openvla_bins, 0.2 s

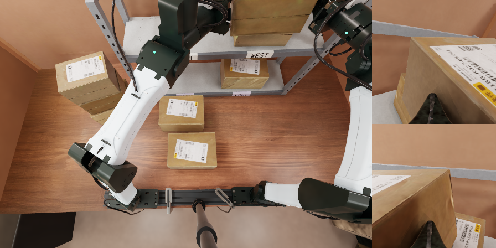R 288 -298 390, -44 -83 35, 90 -39 20, 0. L 103 -303 416, 66 -70 27, 71 46 -53, 0. Camera 786, -4 -33 -94

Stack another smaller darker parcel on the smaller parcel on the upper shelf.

142 109 138 127 123 129 0 140 111 139 127 139 119 0
